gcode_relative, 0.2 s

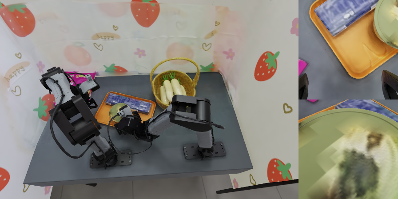R 197 165 39, 70 48 -53, 55 -84 -4, 90. L 261 311 146, 22 -33 -92, -82 -57 1, 82. Camera -200 43 841, 53 -3 -85, -9 -100 -2

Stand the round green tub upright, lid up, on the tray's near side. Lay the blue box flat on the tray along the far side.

T1 G91 G1 X-1.3 Y-1.7 Z-4.8 A-0.8 B0.1 C-0.1 S84.1
T2 G91 G1 X0.4 Y0.2 Z0.0 A0.0 B0.0 C0.0 S82.4
